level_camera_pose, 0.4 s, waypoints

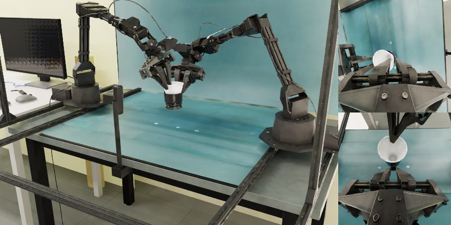R 35 373 1367, -35 71 -62, -86 2 51, 17. L -11 330 1289, 45 89 -6, -61 26 -75, 14. Camera 511, -1 32 95, 100 2 0
R509593592465571438414502551017 L497582572545589494439526425014

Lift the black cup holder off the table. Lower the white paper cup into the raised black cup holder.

R509605592465570438414502550000 L493574573545589494439526425015
